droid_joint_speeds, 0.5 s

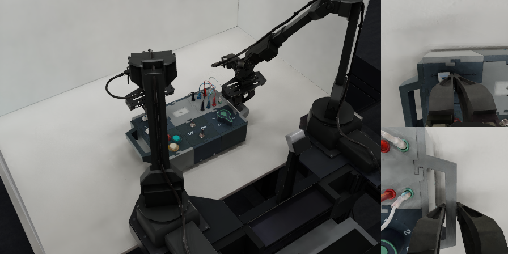R joints 31 3 48 -16 29 47, 267 -158 86, 22 -1 -98, -4 -100 0, 14. L joints -27 14 24 6 43 -29, 363 129 104, 18 0 -98, -5 -100 -1, 0. Camera -583 597 1072, 60 -39 -70, -55 -83 0

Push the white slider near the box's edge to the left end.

[0.00, 0.00, 0.00, 0.00, 0.00, 0.00, 1.00, 0.08, -0.03, 0.05, -0.02, -0.03, 0.10, 1.00]
